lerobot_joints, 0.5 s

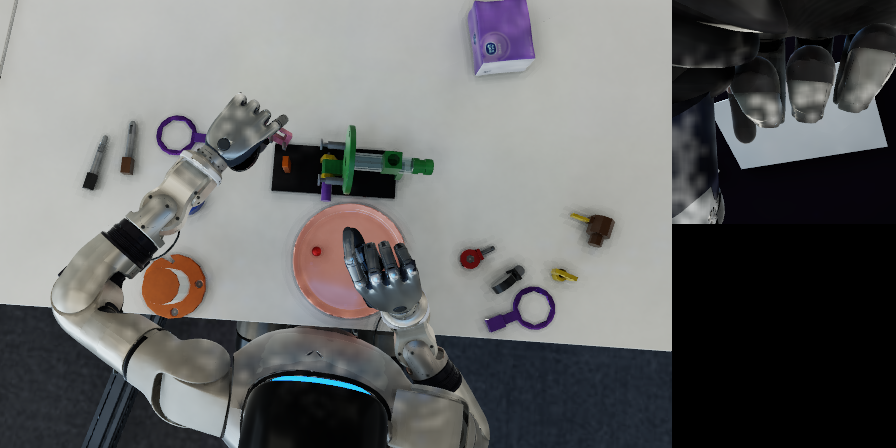R joints 16 -28 34 -45 -90 15 -44, 197 -23 284, 84 53 4, 12 -12 -98, 40, tips -15 -71 126, -15 -124 125, -1 -82 78, 13 -84 74, 29 -88 66. L joints -32 68 -48 -9 25 5 3, 350 115 138, 24 -47 -85, 74 -48 47, 19, tips 22 75 132, 19 106 131, 20 80 83, 32 82 74, 44 86 63. Camera 132 -11 899, 12 2 -99, 13 -99 0
{"right_j1.pos": 15.8, "right_j2.pos": -27.7, "right_j3.pos": 33.8, "right_j4.pos": -44.5, "right_j5.pos": -90.1, "right_j6.pos": 15.5, "right_j7.pos": -44.3, "right_grip.pos": 47, "right_thumb_x.pos": -14.9, "right_thumb_y.pos": -70.6, "right_thumb_z.pos": 126.1, "right_index_x.pos": -14.7, "right_index_y.pos": -124.1, "right_index_z.pos": 124.9, "right_middle_x.pos": -1.3, "right_middle_y.pos": -82.3, "right_middle_z.pos": 77.8, "right_ring_x.pos": 13.1, "right_ring_y.pos": -84.4, "right_ring_z.pos": 73.5, "right_little_x.pos": 28.5, "right_little_y.pos": -88.4, "right_little_z.pos": 66.3, "left_j1.pos": -32.4, "left_j2.pos": 67.8, "left_j3.pos": -48.2, "left_j4.pos": -8.7, "left_j5.pos": 25.4, "left_j6.pos": 5.3, "left_j7.pos": 2.7, "left_grip.pos": 22, "left_thumb_x.pos": 21.5, "left_thumb_y.pos": 74.8, "left_thumb_z.pos": 131.7, "left_index_x.pos": 19.1, "left_index_y.pos": 106.4, "left_index_z.pos": 130.7, "left_middle_x.pos": 19.5, "left_middle_y.pos": 80.1, "left_middle_z.pos": 82.5, "left_ring_x.pos": 32.1, "left_ring_y.pos": 82.4, "left_ring_z.pos": 74.2, "left_little_x.pos": 44.3, "left_little_y.pos": 85.8, "left_little_z.pos": 63.2}

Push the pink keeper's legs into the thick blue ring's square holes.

{"right_j1.pos": 10.8, "right_j2.pos": -31.3, "right_j3.pos": 31.4, "right_j4.pos": -46.8, "right_j5.pos": -74.7, "right_j6.pos": 13.1, "right_j7.pos": -25.5, "right_grip.pos": 52, "right_thumb_x.pos": -14.8, "right_thumb_y.pos": -70.7, "right_thumb_z.pos": 126.1, "right_index_x.pos": -14.6, "right_index_y.pos": -123.9, "right_index_z.pos": 124.9, "right_middle_x.pos": -1.3, "right_middle_y.pos": -82.3, "right_middle_z.pos": 77.8, "right_ring_x.pos": 13.1, "right_ring_y.pos": -84.4, "right_ring_z.pos": 73.4, "right_little_x.pos": 28.5, "right_little_y.pos": -88.4, "right_little_z.pos": 66.3, "left_j1.pos": -28.3, "left_j2.pos": 67.8, "left_j3.pos": -42.0, "left_j4.pos": -7.7, "left_j5.pos": 3.5, "left_j6.pos": -2.0, "left_j7.pos": 1.2, "left_grip.pos": 0, "left_thumb_x.pos": 21.5, "left_thumb_y.pos": 74.7, "left_thumb_z.pos": 131.7, "left_index_x.pos": 19.2, "left_index_y.pos": 106.2, "left_index_z.pos": 130.6, "left_middle_x.pos": 19.5, "left_middle_y.pos": 80.1, "left_middle_z.pos": 82.5, "left_ring_x.pos": 32.1, "left_ring_y.pos": 82.4, "left_ring_z.pos": 74.2, "left_little_x.pos": 44.3, "left_little_y.pos": 85.8, "left_little_z.pos": 63.2}
